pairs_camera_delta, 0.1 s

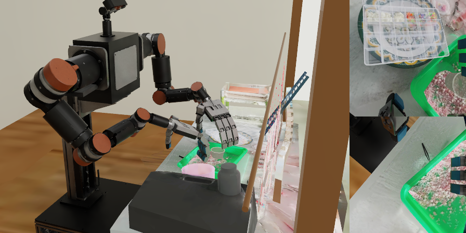R 20 159 1915, -34 90 28, -91 -39 12, 122, tips -101 -40 148, -152 -185 137, -123 -202 135, -94 -220 132. L 183 93 2076, -4 83 56, 82 35 -46, 145, tips -104 36 147, -160 209 124, -127 221 126, -95 235 126. Camera 868, 0 -94 -34

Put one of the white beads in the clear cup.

R: position x=+0 y=+2 z=+1 grip=+2 thumb thumb_x=+0 thumb_y=+0 thumb_z=+0 ring ring_x=+0 ring_y=+0 ring_z=+0 | L: position x=+0 y=+0 z=+0 grip=-1 thumb thumb_x=-1 thumb_y=+0 thumb_z=+0 index index_x=+0 index_y=+0 index_z=+0 ring ring_x=+0 ring_y=+0 ring_z=+0
